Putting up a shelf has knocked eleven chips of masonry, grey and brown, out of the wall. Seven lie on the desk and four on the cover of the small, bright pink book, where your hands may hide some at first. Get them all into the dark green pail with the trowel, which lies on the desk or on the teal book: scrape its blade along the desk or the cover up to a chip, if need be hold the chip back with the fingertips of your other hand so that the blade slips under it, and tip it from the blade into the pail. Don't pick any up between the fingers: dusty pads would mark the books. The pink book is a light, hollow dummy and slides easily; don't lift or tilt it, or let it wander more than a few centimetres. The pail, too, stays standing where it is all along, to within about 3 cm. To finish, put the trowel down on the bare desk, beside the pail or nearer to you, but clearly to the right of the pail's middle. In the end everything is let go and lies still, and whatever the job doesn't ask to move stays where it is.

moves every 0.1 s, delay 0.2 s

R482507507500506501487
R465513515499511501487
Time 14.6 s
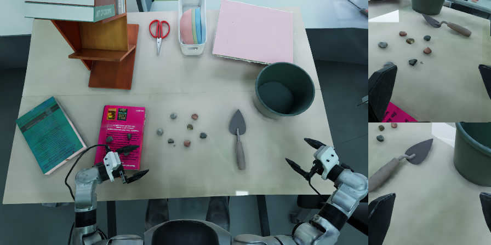C574 R587682285442550565573495569085e580661223 L466687280590521538542482411084e430677216

R440519521500518503480
R430520525502524503486
R431526507502530503490
R439530491501534502500
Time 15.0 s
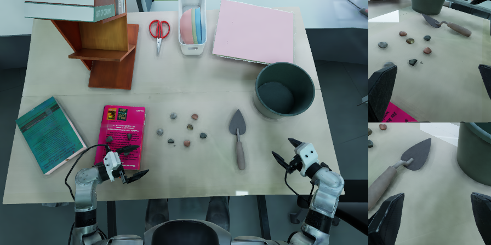C574 R574689291454551573583498555063e576667216 L466687280590521538542482411084e430677216

R453529479500532501500
R462522479501527499500
R481510488501515497500
R489502495501506498500
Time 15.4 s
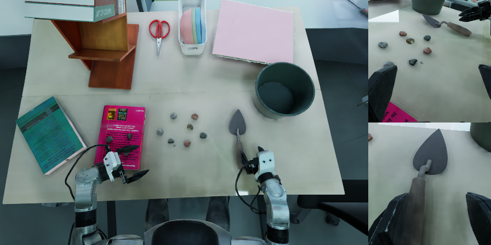C574 R555701288483549585598503518057e562682206 L466687280590521538542482411084e430677216

R496498500
R495499499
R495499500
R496499500
